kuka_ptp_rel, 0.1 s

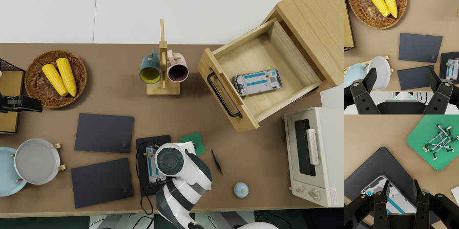R joints 28 15 14 -117 -6 132 80, 434 16 42, 2 0 -100, -55 -84 -1, 47. L joints -10 3 9 -85 0 90 2, 571 412 355, 3 0 -100, 0 -100 0, 88. Camera 468 28 873, 16 -4 -99, -2 -100 3

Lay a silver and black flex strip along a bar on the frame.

R: PTP_REL {A1 -0.05, A2 -0.17, A3 -1.05, A4 -0.27, A5 0.40, A6 0.11, A7 6.08}
R: GRIP(11.7)
